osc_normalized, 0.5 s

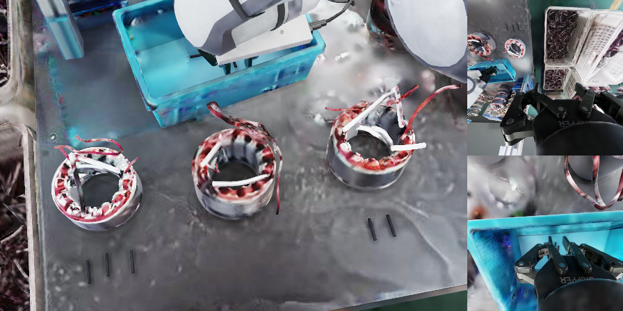R 566 -122 26, -2 3 -100, -5 100 4, 32. L 348 353 394, 47 0 -88, 2 100 1, 88. Camera -1 4 856, 44 -8 -89, -25 -97 -3

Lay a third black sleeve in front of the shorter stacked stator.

[-0.007, -0.001, -0.041, 0.007, -0.006, -0.001, 0.28, 0.000, 0.000, 0.000, 0.000, 0.000, 0.000, -1.00]
